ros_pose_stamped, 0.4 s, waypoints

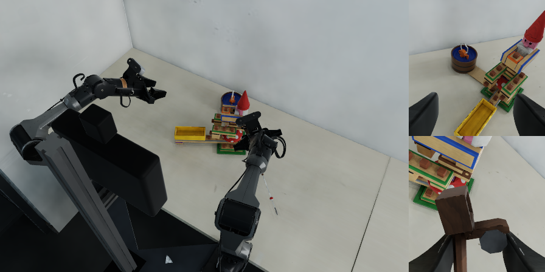R 349 -176 238, 59 33 -73, 68 -69 24, 42. L 280 181 349, 78 -37 -50, -39 -92 8, 64. Camera -346 -411 1176, 51 33 -79, 53 -85 -1
right_pose: {position: {x: 0.3488, y: -0.1759, z: 0.2377}, orientation: {x: -0.844, y: -0.394, z: -0.364, w: 0.027}}
right_gripper: {position: 0.0416}
left_pose: {position: {x: 0.2796, y: 0.1813, z: 0.3486}, orientation: {x: 0.853, y: -0.153, z: 0.481, w: 0.131}}
left_gripper: {position: 0.0637}

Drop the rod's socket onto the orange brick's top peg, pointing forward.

right_pose: {position: {x: 0.3355, y: -0.1171, z: 0.2779}, orientation: {x: -0.849, y: -0.197, z: -0.459, w: 0.170}}
right_gripper: {position: 0.0000}
left_pose: {position: {x: 0.2796, y: 0.1813, z: 0.3487}, orientation: {x: 0.853, y: -0.154, z: 0.481, w: 0.131}}
left_gripper: {position: 0.0640}
